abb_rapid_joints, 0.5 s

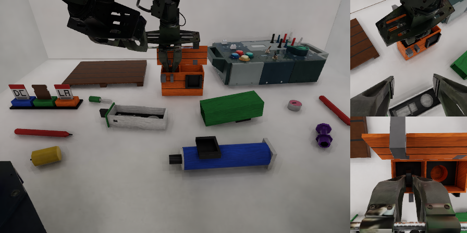R joints 40 43 -17 -15 53 49, 453 44 79, 27 0 -96, -1 -100 0, 8. L joints -26 -10 57 21 -8 -19, 325 119 188, 66 -38 -65, -50 -87 0, 49. Camera -111 29 324, 80 1 -60, 0 -100 -1
T_ROB_R: MoveAbsJ [40.3,42.9,-17.2,-14.7,53.1,48.6], vmax, fine, tool0;
T_ROB_R: g_MoveTo 7.8;
T_ROB_L: MoveAbsJ [-26.3,-10.3,57.5,21.2,-8.0,-19.3], vmax, fine, tool0;
T_ROB_L: g_MoveTo 48.6;

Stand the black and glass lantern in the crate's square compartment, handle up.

T_ROB_R: MoveAbsJ [40.3,43.6,-17.2,-14.6,53.0,48.7], vmax, fine, tool0;
T_ROB_R: g_MoveTo 20.7;
T_ROB_L: MoveAbsJ [-26.7,-11.3,57.5,20.0,-4.6,-15.6], vmax, fine, tool0;
T_ROB_L: g_MoveTo 50.2;
